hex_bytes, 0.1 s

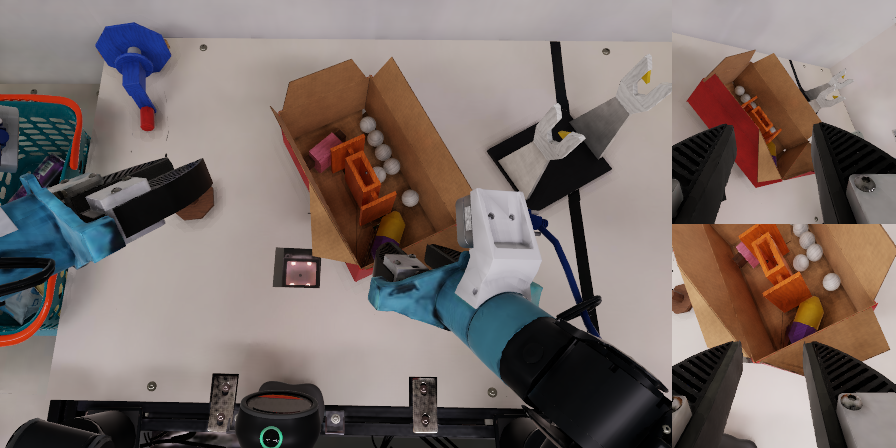R 78 492 105, -30 79 53, 94 33 5, 40. L -138 370 149, 68 43 60, 69 -64 -33, 50. Camera 700, -1 96 27, 100 1 0

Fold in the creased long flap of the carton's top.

87076F82A815815725BC9800800800800800800776
